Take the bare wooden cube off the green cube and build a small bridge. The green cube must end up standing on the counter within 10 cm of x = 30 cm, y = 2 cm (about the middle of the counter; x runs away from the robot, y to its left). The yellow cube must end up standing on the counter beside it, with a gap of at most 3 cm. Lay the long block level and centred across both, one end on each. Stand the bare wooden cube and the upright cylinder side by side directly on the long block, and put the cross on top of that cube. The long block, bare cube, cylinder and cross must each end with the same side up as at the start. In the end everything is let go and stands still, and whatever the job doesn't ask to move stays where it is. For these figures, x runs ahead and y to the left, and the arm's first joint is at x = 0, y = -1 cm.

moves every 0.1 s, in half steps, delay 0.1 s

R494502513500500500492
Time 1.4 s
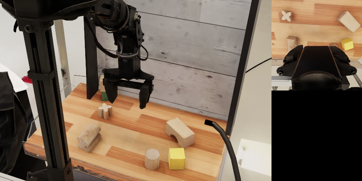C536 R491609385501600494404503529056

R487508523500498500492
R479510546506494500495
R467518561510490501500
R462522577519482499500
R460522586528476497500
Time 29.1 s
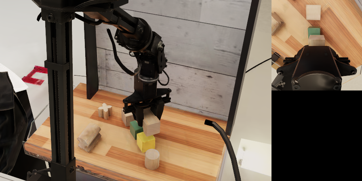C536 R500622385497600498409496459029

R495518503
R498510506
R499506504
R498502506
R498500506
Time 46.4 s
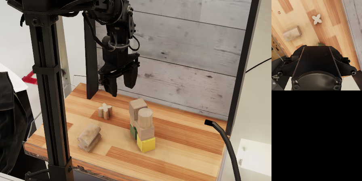C536 R484612399498600500435498424040

R457562544498464499500
R474554528498476499500
R483546518498484499500
R493530509500490500500
R498522506500494500500
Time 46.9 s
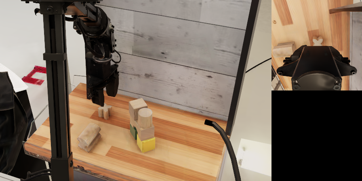C536 R478624405498600499450498413040

R499510504
R497504503
R499500504
hold
R499500504
hold
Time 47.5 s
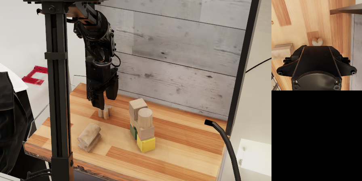C536 R478625405498600498450497413040

hold
R498510499
R497522497
R497528495
R497532495
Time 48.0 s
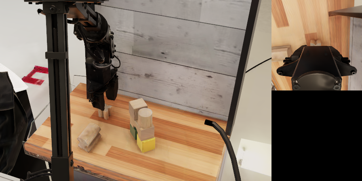C536 R477628407498600501451500413040

R498530493
R500524492
R500514492
R500508494
R500506494498498499472
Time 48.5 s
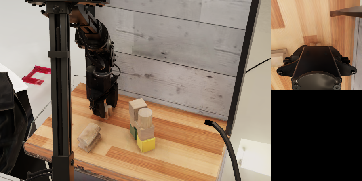C536 R478632406498600500452499412040

R500506494498498499472
R499504496498500499484
R500504494498500501489
R499504496498500499489
R499502496498500499489
